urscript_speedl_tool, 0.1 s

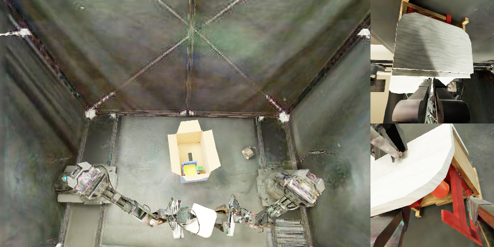R 140 1150 77, -93 35 11, 28 50 82, 52. L 59 1120 71, 85 52 6, -7 1 100, 0. Camera 1239, 1 90 44, 100 -1 0

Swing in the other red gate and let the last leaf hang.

speedl(in_tool([-0.032, -0.058, 0.024, 0.13, -0.08, -0.02]), a=5) # right
rq_move(3) # right
speedl(in_tool([0.000, 0.000, 0.000, 0.00, 0.00, 0.00]), a=5) # left
rq_move(255) # left
